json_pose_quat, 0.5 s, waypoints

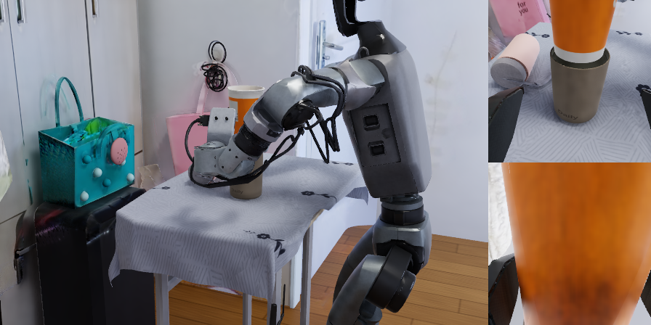R 264 61 193, 9 98 15, -100 10 -1, 71. L 242 160 132, 20 -97 -15, -98 -21 1, 80. Camera -270 1193 431, 41 -87 -27, -90 -43 1
{"right": {"position": [0.264, 0.061, 0.193], "rotation": [0.562, -0.441, 0.482, 0.507], "gripper": 0.071}, "left": {"position": [0.242, 0.160, 0.132], "rotation": [0.415, 0.591, -0.475, 0.503], "gripper": 0.080}}

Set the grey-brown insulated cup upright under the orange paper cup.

{"right": {"position": [0.262, 0.061, 0.178], "rotation": [0.558, -0.446, 0.483, 0.507], "gripper": 0.069}, "left": {"position": [0.243, 0.159, 0.132], "gripper": 0.082}}
